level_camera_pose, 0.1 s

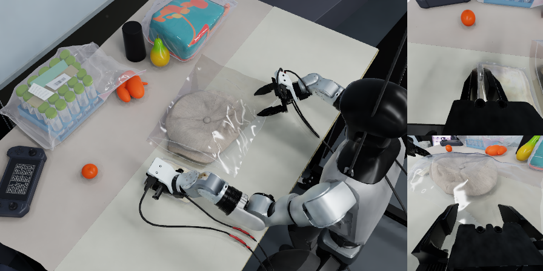R 172 1107 898, -90 43 -9, -8 5 100, 77. L -141 1116 626, -72 59 36, 42 -4 91, 9. Camera 1148, 0 82 57, 100 0 0
R543777474410543491492505600077 L465779406428559536542496591009

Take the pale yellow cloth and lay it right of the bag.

R544772473410541488489506599076 L467769408424547544548496587000
